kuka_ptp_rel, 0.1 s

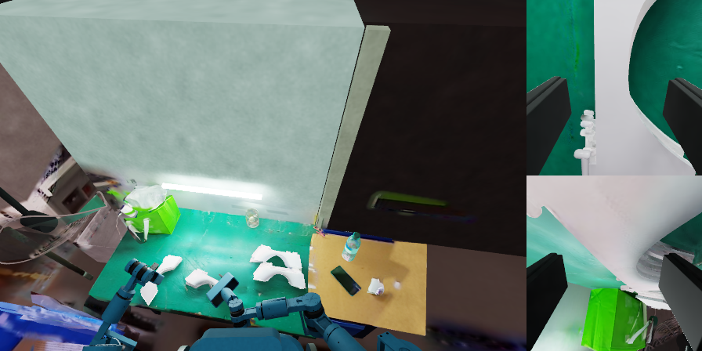R joints 141 -113 -13 65 11 -60 64, 432 198 69, 58 44 -69, -70 70 -14, 58. L joints -101 -65 111 -117 -18 106 -4, 462 518 73, 23 8 -97, -40 -90 -17, 54. Camera -45 -48 1334, 69 0 -72, -2 -100 -1

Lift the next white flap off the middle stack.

R: PTP_REL {A1 -0.19, A2 0.11, A3 -0.05, A4 -0.04, A5 -0.23, A6 0.06, A7 0.17}
R: GRIP(17.9)
L: PTP_REL {A1 -0.54, A2 0.02, A3 -0.15, A4 -0.55, A5 -0.38, A6 1.14, A7 -0.09}
L: GRIP(53.5)
